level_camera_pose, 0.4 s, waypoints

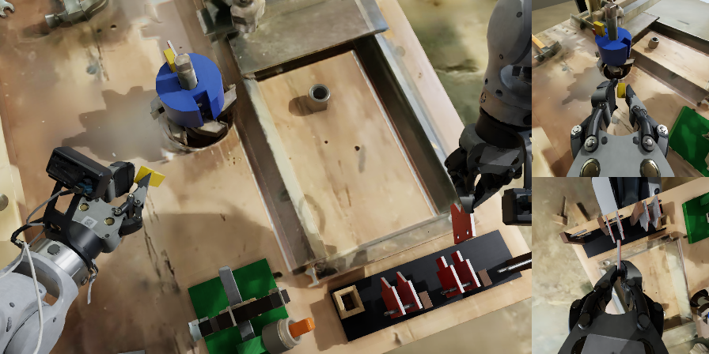R 266 635 179, -6 87 -49, -100 -6 2, 5. L -179 666 222, 43 38 82, 88 0 -47, 12. Camera 798, 0 95 32, 100 0 0
R566659295494587451400494502005 L455666305543538582588500453012

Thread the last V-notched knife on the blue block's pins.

R558661297477586455406491532000 L455666306543538582588500453000
